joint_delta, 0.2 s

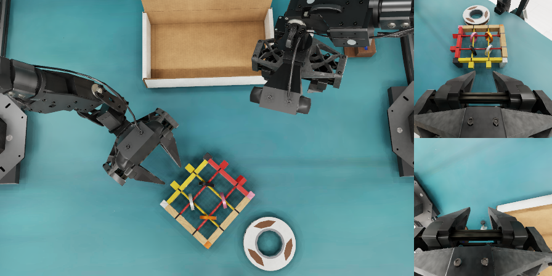R joints -19 7 23 6 73 -90, 76 -168 93, -17 -19 -97, 33 91 -24, 41. L joints 6 12 48 -100 36 140, -74 80 39, -51 -57 -64, -73 68 -2, 41. Camera -166 4 766, 21 0 -98, -2 -100 0

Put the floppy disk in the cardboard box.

R453494497459542439501 L514512483521507488501
